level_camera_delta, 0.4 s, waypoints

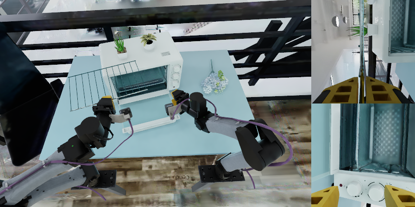R 76 726 504, -59 31 74, -13 -95 29, 43. L -195 543 373, 7 3 100, 1 100 -3, 4. Camera 893, -2 84 54, 100 2 0

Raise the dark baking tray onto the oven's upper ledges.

R456503493512506507499 L502503500499501502496
